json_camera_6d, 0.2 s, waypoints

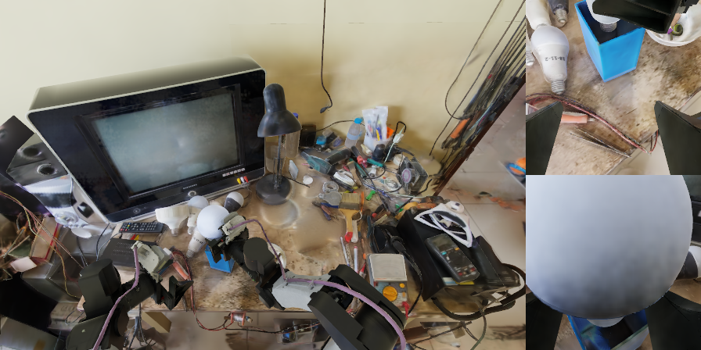R -136 172 741, -71 -50 49, 70 -51 49, 69. L -226 261 675, 61 -29 74, 77 46 -45, 86. Camera 828, -1 -69 -72
{"right": {"position": [-0.136, 0.172, 0.741], "rotation": [-0.004, -0.699, -0.715, 0.704, -0.509, 0.494], "gripper": 0.069}, "left": {"position": [-0.226, 0.261, 0.675], "rotation": [0.211, -0.840, -0.500, 0.767, 0.459, -0.449], "gripper": 0.086}}

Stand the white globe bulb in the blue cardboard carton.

{"right": {"position": [-0.134, 0.184, 0.755], "rotation": [-0.011, -0.704, -0.710, 0.703, -0.510, 0.496], "gripper": 0.029}, "left": {"position": [-0.226, 0.261, 0.675], "rotation": [0.211, -0.840, -0.499, 0.767, 0.459, -0.449], "gripper": 0.087}}
